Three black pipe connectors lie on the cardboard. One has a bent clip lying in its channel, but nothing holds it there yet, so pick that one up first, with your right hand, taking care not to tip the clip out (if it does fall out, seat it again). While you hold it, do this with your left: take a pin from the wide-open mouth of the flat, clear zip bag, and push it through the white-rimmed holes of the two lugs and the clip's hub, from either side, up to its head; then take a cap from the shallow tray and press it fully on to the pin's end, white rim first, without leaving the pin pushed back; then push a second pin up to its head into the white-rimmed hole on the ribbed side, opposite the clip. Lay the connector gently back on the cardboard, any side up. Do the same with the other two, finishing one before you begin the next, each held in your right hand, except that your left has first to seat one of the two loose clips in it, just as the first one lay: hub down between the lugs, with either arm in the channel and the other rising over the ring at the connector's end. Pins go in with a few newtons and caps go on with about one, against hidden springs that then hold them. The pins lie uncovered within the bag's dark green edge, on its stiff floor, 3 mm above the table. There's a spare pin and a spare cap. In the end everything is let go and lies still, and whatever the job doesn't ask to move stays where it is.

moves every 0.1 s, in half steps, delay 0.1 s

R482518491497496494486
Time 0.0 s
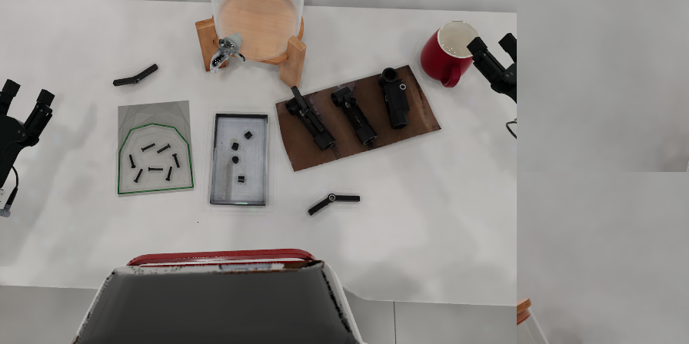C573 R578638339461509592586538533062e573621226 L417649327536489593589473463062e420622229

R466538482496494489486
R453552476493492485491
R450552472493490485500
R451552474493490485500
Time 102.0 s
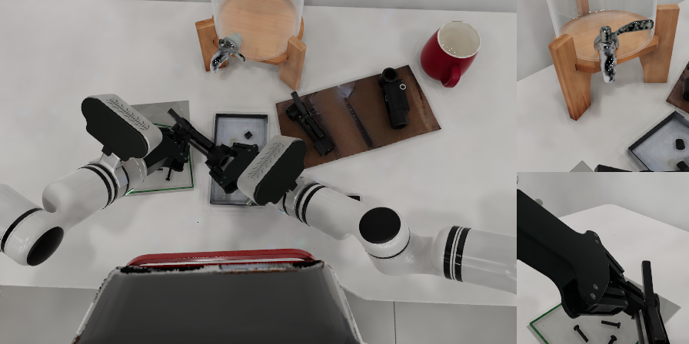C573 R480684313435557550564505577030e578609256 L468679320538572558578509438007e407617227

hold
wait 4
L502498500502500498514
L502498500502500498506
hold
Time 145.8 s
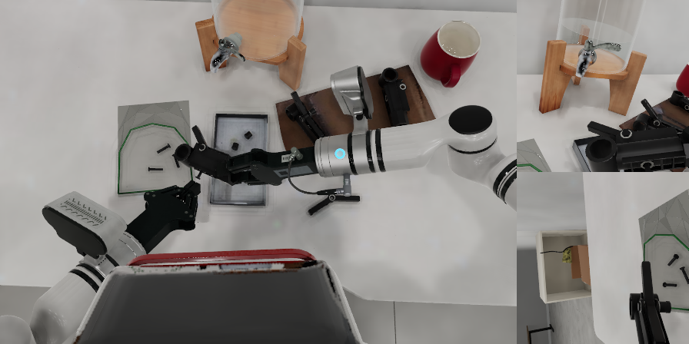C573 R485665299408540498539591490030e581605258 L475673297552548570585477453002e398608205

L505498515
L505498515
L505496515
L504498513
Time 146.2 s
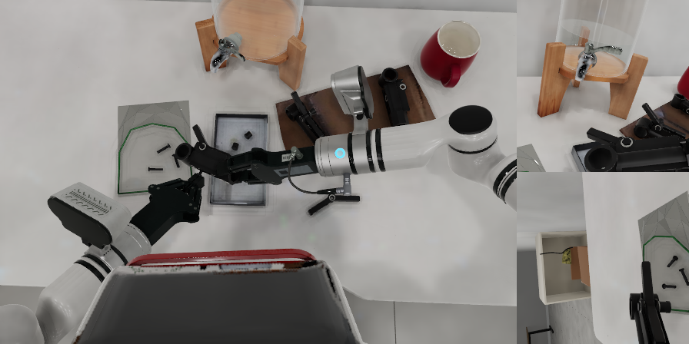C573 R485665300408540499540591490030e581605258 L476672300553548570585476453002e396609211

L504498513
L502498514
L502498512
R499498496 L499498508
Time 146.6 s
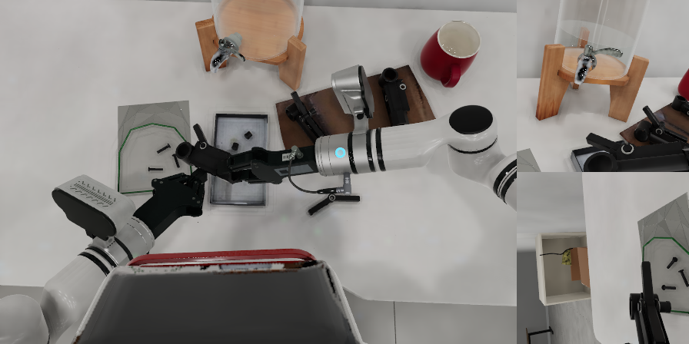C573 R485666300408540499540591490030e581605258 L477672302553548570585476453002e395609215

R497498494 L499496504
R497498494 L496498499
R497498494 L493498493
R497498494 L489500486
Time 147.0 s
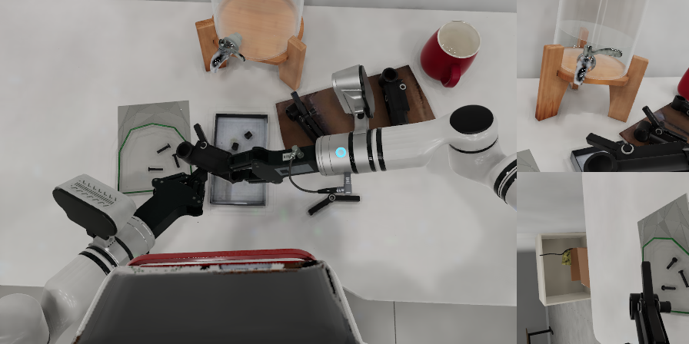C573 R485666300408540499540591490030e581605258 L477672302553548570585476452002e395609215

L487502482
L491502483
R501504506 L496502487
R501504506 L496500487
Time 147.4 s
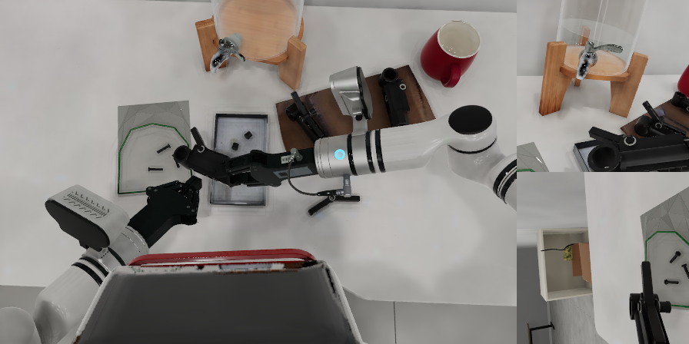C573 R485665299408539497539591490030e581605258 L475673299552548570585477452002e396608209

R501502506 L495502485
R503502506 L496502487
R503502506 L496500491
R503502506 L496500491
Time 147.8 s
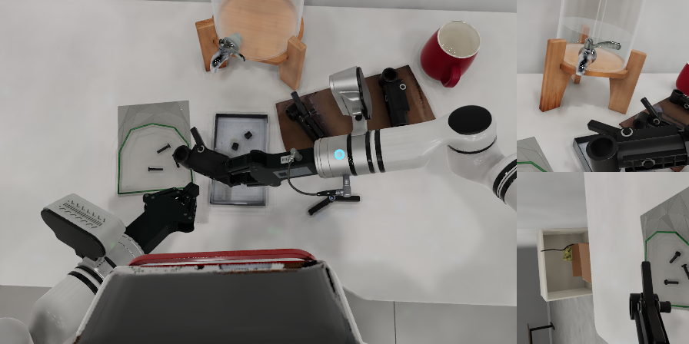C573 R485665299408539497539591490030e581605258 L474673296552548570585477452002e398608204

R503502506 L499500494
R503502506
R503502506
R501502504
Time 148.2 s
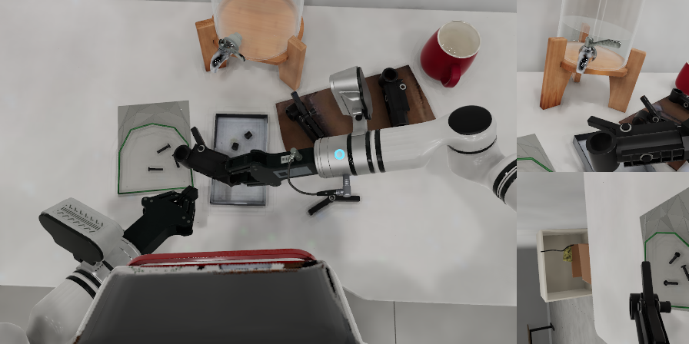C573 R485665299408539498539591490030e581605258 L474673295553548570585476453002e399608202

hold
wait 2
R522500508509502494490
R543502515518502489490
R565506521521504484490
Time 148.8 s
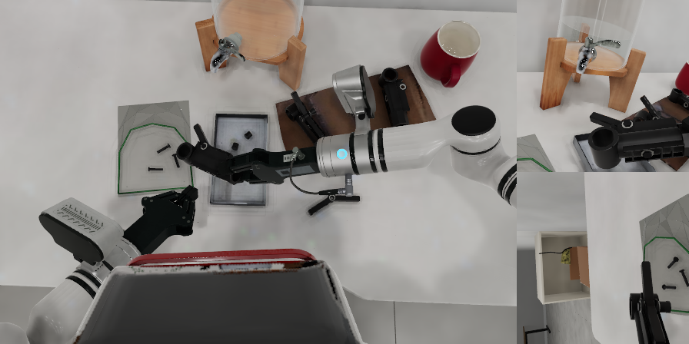C573 R486665300409540499540591492030e582605258 L474673295552548570585477453002e399608202

R573508521525504481490
R562506517521504484490
R560506518522504486490
R566504519523504484490
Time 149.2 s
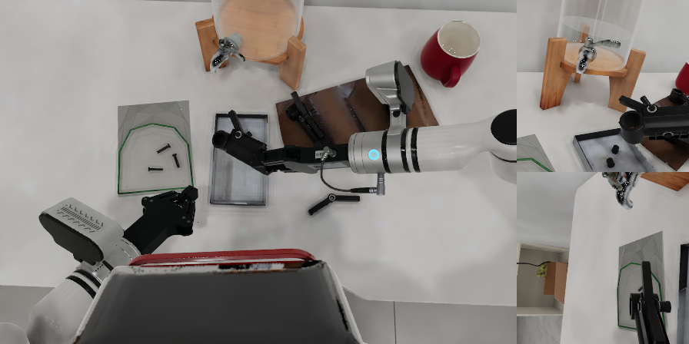C573 R498666304414550509551586505030e592600253 L474673296552548570585477453002e399608202

R562504519520504486490
R560504520522504486490
R567504522525504483490
R560504520521504484490
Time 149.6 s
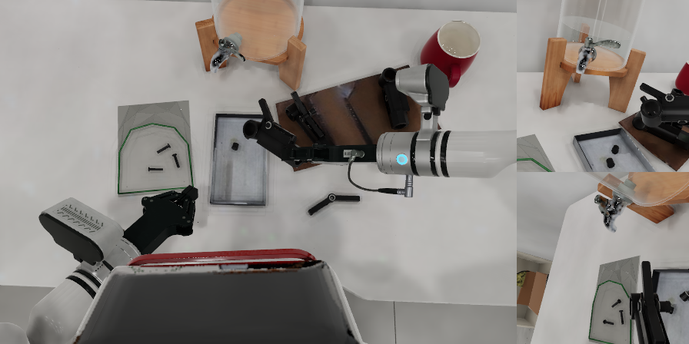C573 R512667308420557520560577519030e599597246 L474673296553548570585477453002e399608202

R560504520521504484490
R565506521525504483490
R557506520520504486490
R550512519522504486490
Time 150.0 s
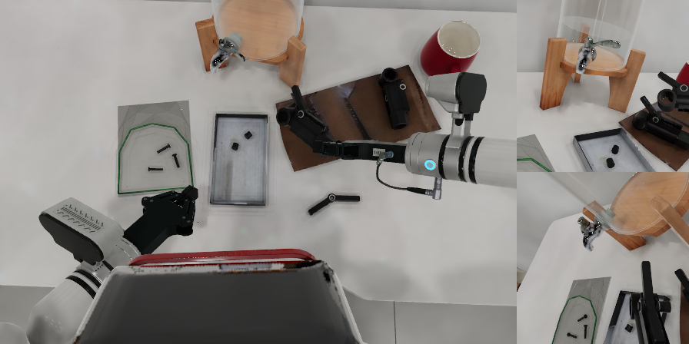C573 R524668312428561532569566530030e603594240 L474673296553548570585477453002e399608202

R553516525529504481490
R551528525531508478490
R539532525533506480490e483536450
R531536525533506480490e471548450
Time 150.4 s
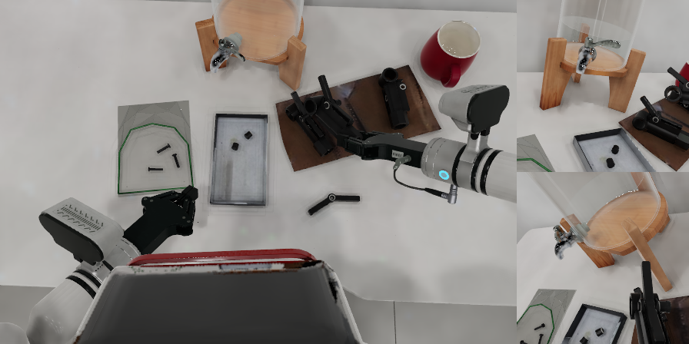C573 R534673317438563547578547540030e603597232 L474673296553548570585477453002e399608202

R531538527531508480490
R531538525531508480490
R531538525531508480490
R531538523529508483490
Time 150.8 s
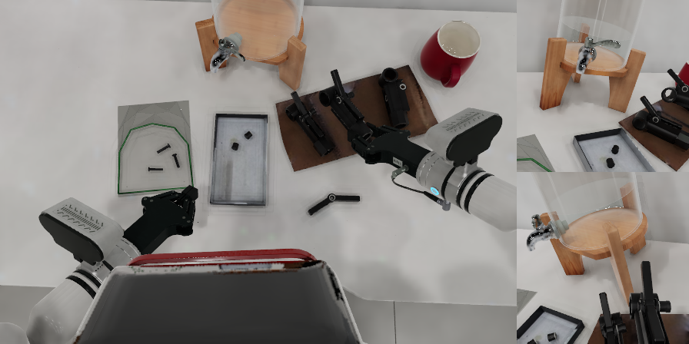C573 R540679322448559562585526547030e596606224 L474673296553548570585477453002e399608202

R529538523528508485490
R517522513513508496490
R508522509508508501490
R510524510511504494490
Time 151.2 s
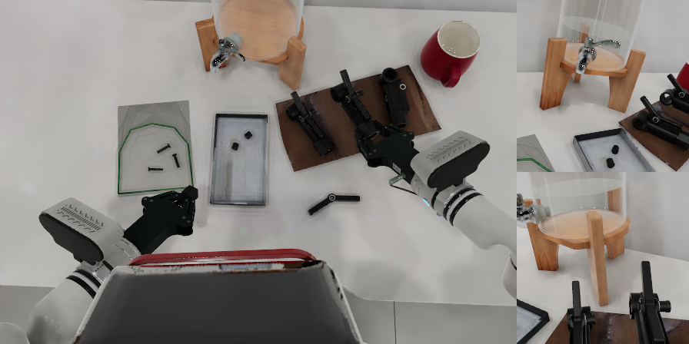C573 R545686326457552574588507547030e582616217 L474673296553548570585477453002e399608202

R505526505508504499490
R501520506
R499516504
R496512503
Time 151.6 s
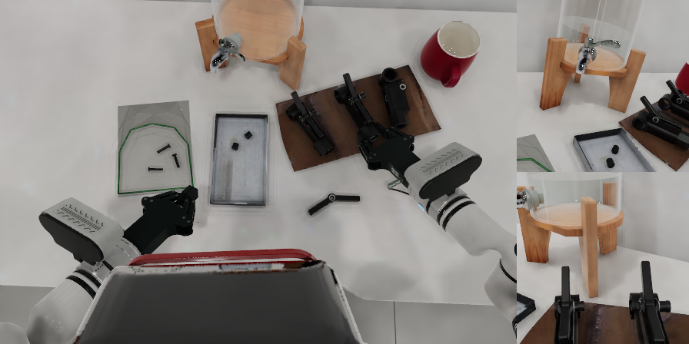C573 R547692327460549577589500545030e574620219 L474673296553548570585477453002e399608202

R496512503
R497512505
R497512505e502500514
R498506502e508498509
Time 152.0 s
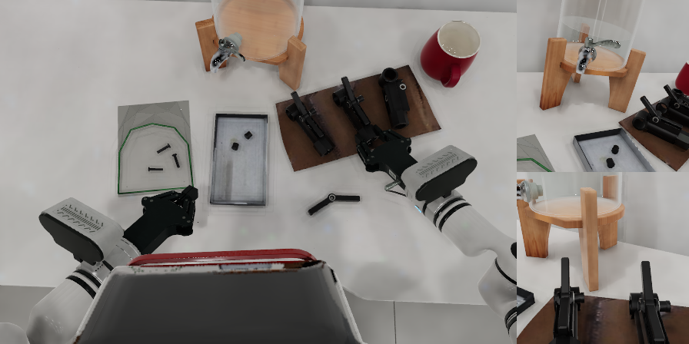C573 R547695327460549578589501545030e572621221 L474673296553548570585477453002e399608202

R498504500
R500506502
R500504502
hold
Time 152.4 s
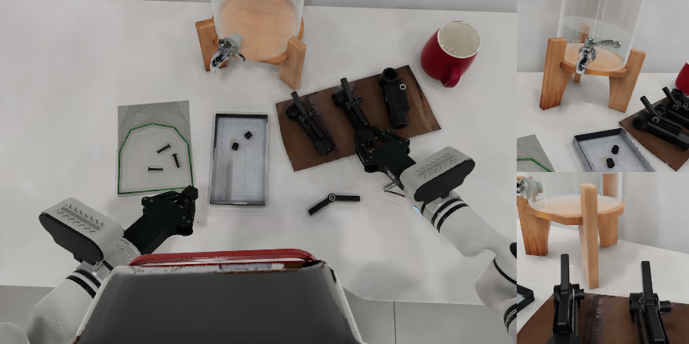C573 R547696327460549578589501546030e573621222 L474673296553548570585477453002e399608202

hold
hold
R500500500500500500515
R500500500500500498515
R500500500500500498512
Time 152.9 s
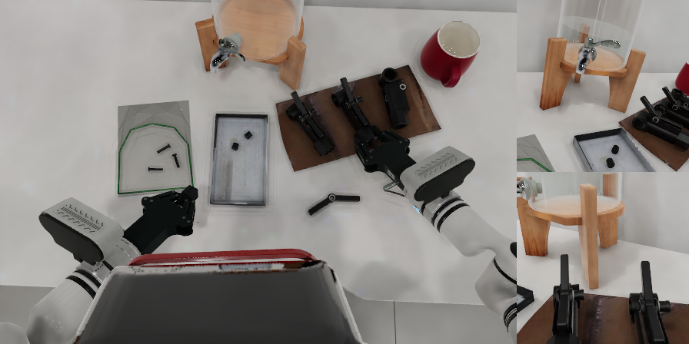C573 R547696327460549578589501546030e573621223 L474673296553548570585477453002e399608202

hold
hold
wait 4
R505490493
R509480484
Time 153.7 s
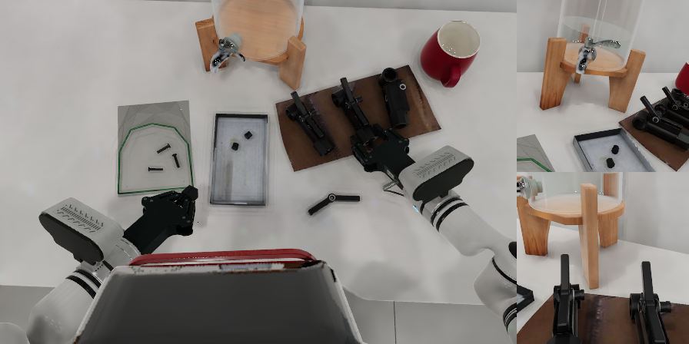C573 R547695327460549578589501545043e573621221 L474673296553548570585477453002e399608202

R518474476500502500500
R523472471500504500500
R537478479500514498505
R545484488500524498505
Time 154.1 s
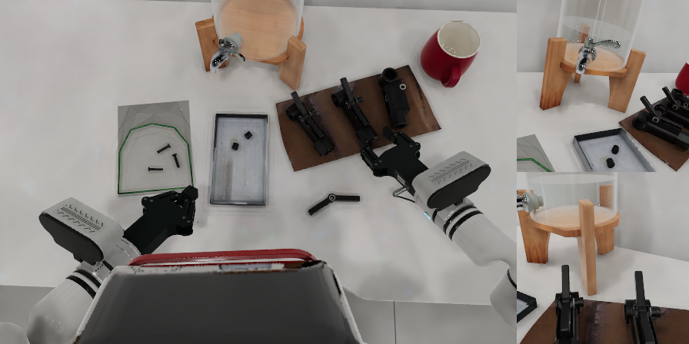C573 R549690324461548578590501544043e576619215 L474673296553548570585477453002e399608202

R529492493500516498500
R522498498498516500500
R525498504500518500500
R525498502500518500500
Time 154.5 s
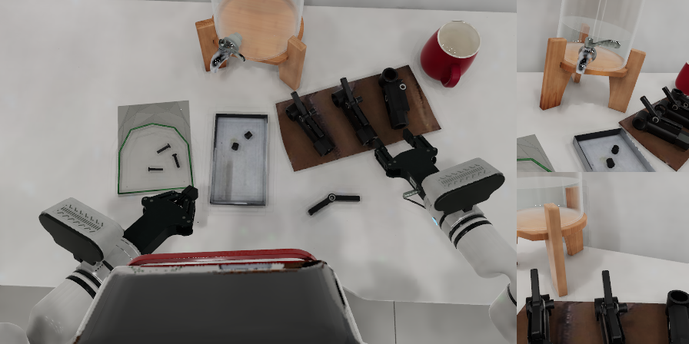C573 R557688322472550582595501532047e575618209 L474673296553548570585477453002e399608202

R523498502500516500500e498498490
R516498501500512500500e503496493
R514498499498510500500
R516498501500510498500
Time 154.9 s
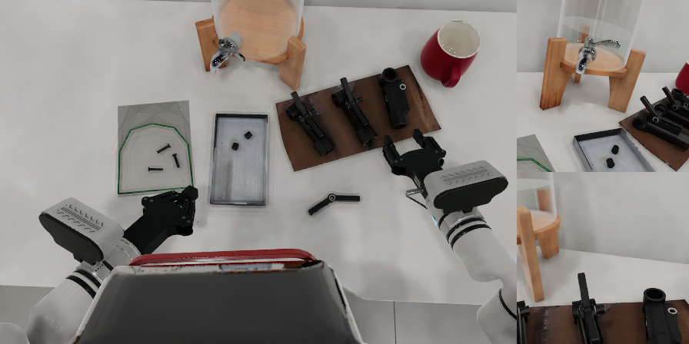C573 R561688323481549585598500521047e573618206 L474673296553548570585477453002e399608202

R516498501500510500500
R514500501500510500500
R509498503
hold
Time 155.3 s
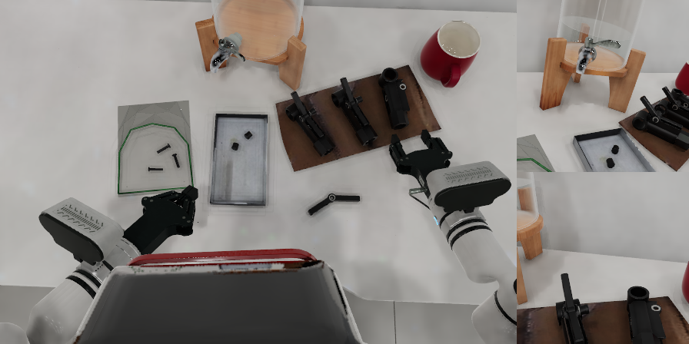C573 R564688323488550586599500514047e572618205 L474673296553548570585477453002e399608202

hold
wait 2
R497510515
R495518529
R493518538
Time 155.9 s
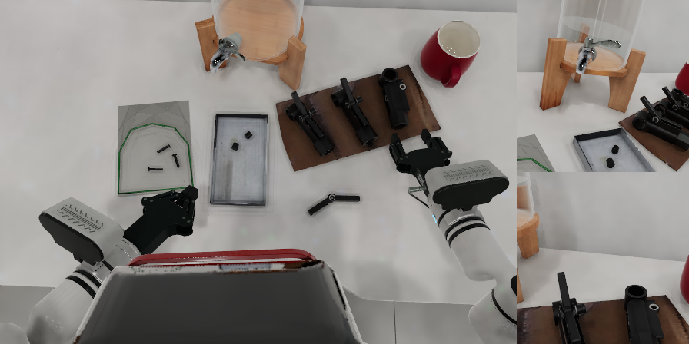C573 R565689324489550586599499513047e571619207 L474673296553548570585477453002e399608202

R492516536
R493514530
R494508521
R495506517
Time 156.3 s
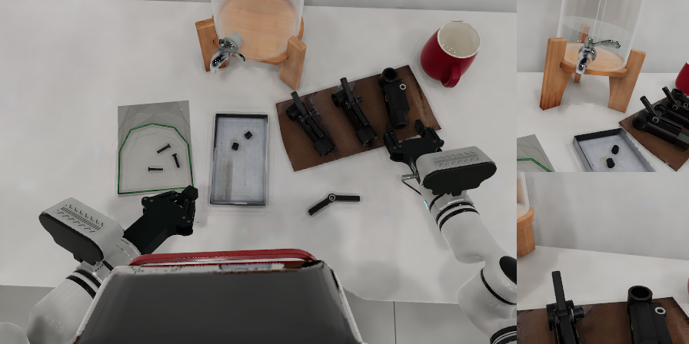C573 R564693330489550586599499514047e568621214 L474673296553548570585477453002e399608202

R497506517
R497506517
R497506515
R497504509e508500511
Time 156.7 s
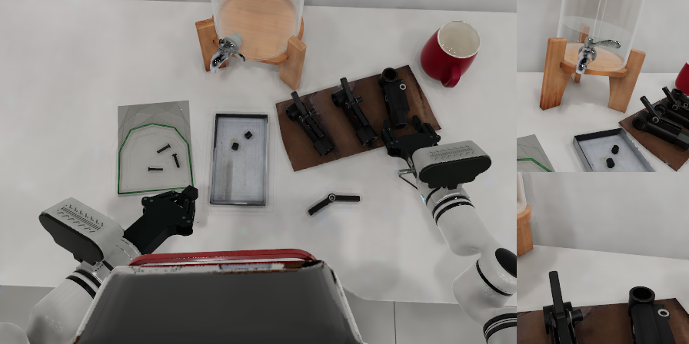C573 R563695333489550586599499514047e567622217 L474673296553548570585477453002e399608202

R497504509e508498513
R498508511
R499504508500500502460
R497498507500500502460
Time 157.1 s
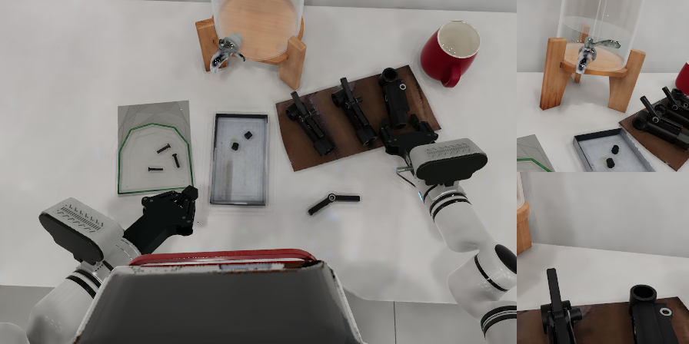C573 R563696334488550586599499514041e567622219 L474673296553548570585477453002e399608202

R501498504500500500465
R500498502500500500471
R500498502500500500471
R500498502500500500471
